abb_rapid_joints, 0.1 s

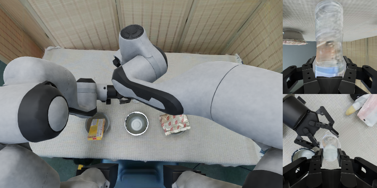R joints -29 11 62 -122 -12 127 -53, 468 43 227, 0 0 -100, 75 -66 0, 28. L joints 6 25 -4 -136 -89 107 -64, 467 48 113, 13 -96 -26, 99 13 0, 52. Camera 143 7 875, 38 1 -92, 3 -100 1
T_ROB_R: MoveAbsJ [-28.7,10.6,62.2,-122.3,-11.8,126.6,-53.1], vmax, fine, tool0;
T_ROB_R: g_MoveTo 28.4;
T_ROB_L: MoveAbsJ [5.5,24.6,-3.6,-136.4,-89.4,107.1,-64.4], vmax, fine, tool0;
T_ROB_L: g_MoveTo 51.9;

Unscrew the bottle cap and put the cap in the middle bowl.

T_ROB_R: MoveAbsJ [-30.5,11.3,64.1,-122.1,-12.8,126.4,-68.4], vmax, fine, tool0;
T_ROB_R: g_MoveTo 0.3;
T_ROB_L: MoveAbsJ [5.5,24.6,-3.6,-136.4,-89.4,107.2,-64.5], vmax, fine, tool0;
T_ROB_L: g_MoveTo 12.4;
